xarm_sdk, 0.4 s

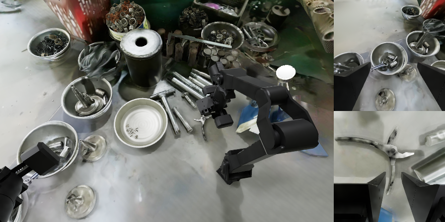R 212 -351 35, -4 1 -100, 91 -42 -4, 28. L 349 240 286, 74 3 -67, 4 -100 0, 86. Camera 90 -4 690, 35 -27 -90, -61 -79 0
right.set_servo_cartesian([212.1, -351.2, 35.0, -177.9, 0.4, 65.5])
right.set_gripper_position(275)
left.set_servo_cartesian([348.6, 240.0, 286.1, 179.7, -47.8, 2.7])
left.set_gripper_position(849)

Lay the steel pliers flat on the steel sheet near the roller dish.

right.set_servo_cartesian([212.5, -351.7, 26.5, -177.8, 0.5, 65.3])
right.set_gripper_position(286)
left.set_servo_cartesian([348.5, 240.0, 286.1, 179.7, -47.8, 2.7])
left.set_gripper_position(850)
